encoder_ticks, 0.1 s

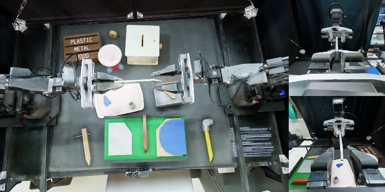R joints 0 -26 52 1 -26 -1, -5 -56 309, -1 100 -1, 100 1 1, 29. L joints -1 -23 51 -2 -29 2, -2 51 304, -1 -100 2, -100 1 0, 5. Camera -168 -18 852, 21 -1 -98, -6 -100 -1
2046,1750,2638,2061,1750,2033,29,2040,1782,2633,2026,1717,2076,5

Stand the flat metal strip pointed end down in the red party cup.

2051,1669,2694,2080,1775,2019,30,2052,1741,2627,2025,1803,2099,0
